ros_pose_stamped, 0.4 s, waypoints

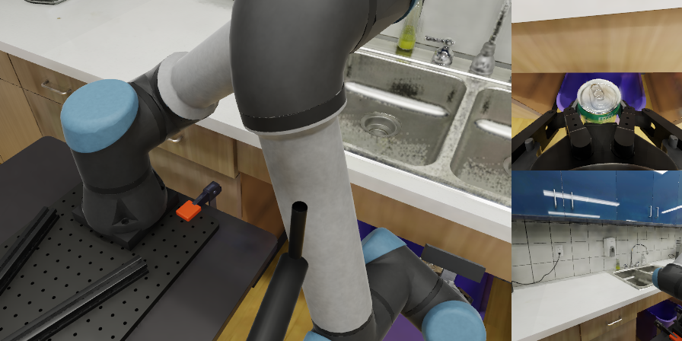R 228 -525 -130, 74 15 -65, 11 -99 -11, 54. Camera -345 -482 586, 63 37 -68, 51 -86 0
pose: {position: {x: 0.2276, y: -0.5245, z: -0.1296}, orientation: {x: -0.908, y: -0.029, z: -0.412, w: 0.071}}
gripper: {position: 0.0540}

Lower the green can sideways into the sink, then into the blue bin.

pose: {position: {x: 0.2175, y: -0.5149, z: -0.1866}, orientation: {x: -0.864, y: -0.028, z: -0.502, w: 0.018}}
gripper: {position: 0.0254}
